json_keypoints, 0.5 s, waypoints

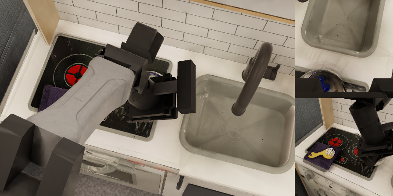R 353 -86 94, 10 -41 -91, -97 -23 -1, 28. Camera 84 -164 916, 34 10 -93, 27 -96 0
{"arm": {"points": [340.1, -37.4, 203.1, 375.8, -80.9, 94.5, 329.4, -91.8, 94.0]}}

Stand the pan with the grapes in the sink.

{"arm": {"points": [340.1, -37.6, 206.6, 362.2, -84.2, 97.8, 342.7, -88.8, 97.6]}}
